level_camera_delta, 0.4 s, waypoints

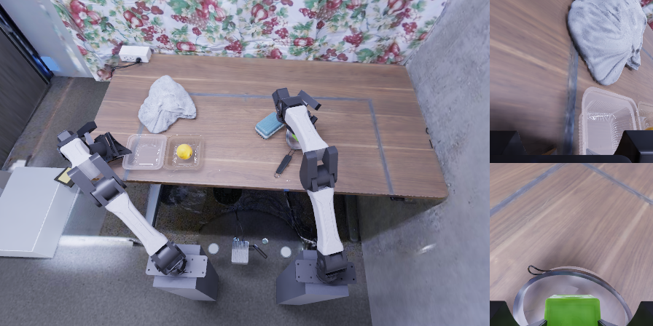R 236 913 653, 62 71 33, 57 -11 -82, 44. L -470 957 574, 47 59 65, 77 -63 2, 33. Camera 981, 1 87 49, 100 -1 0

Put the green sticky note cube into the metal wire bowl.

R500528498495499500494 L504487502502499502499
